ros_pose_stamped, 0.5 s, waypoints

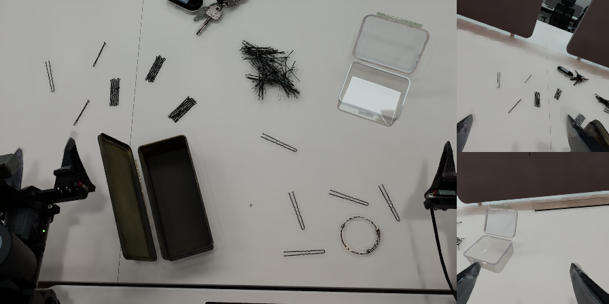R 243 -299 138, 98 2 -17, 0 -99 -11, 88. L 241 307 127, 98 1 -20, 7 -95 30, 88. Camera 4 -1 844, 32 6 -95, 3 -100 -5
right_pose: {position: {x: 0.2429, y: -0.2989, z: 0.1378}, orientation: {x: -0.765, y: 0.035, z: -0.641, w: 0.039}}
right_gripper: {position: 0.0878}
left_pose: {position: {x: 0.2414, y: 0.3066, z: 0.1273}, orientation: {x: 0.765, y: 0.125, z: 0.625, w: 0.094}}
left_gripper: {position: 0.0878}

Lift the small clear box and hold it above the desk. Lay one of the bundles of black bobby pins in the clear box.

right_pose: {position: {x: 0.2519, y: -0.2809, z: 0.1210}, orientation: {x: -0.844, y: -0.168, z: -0.509, w: 0.025}}
left_pose: {position: {x: 0.2807, y: 0.3003, z: 0.1618}, orientation: {x: 0.920, y: 0.026, z: 0.390, w: 0.018}}
left_gripper: {position: 0.0757}
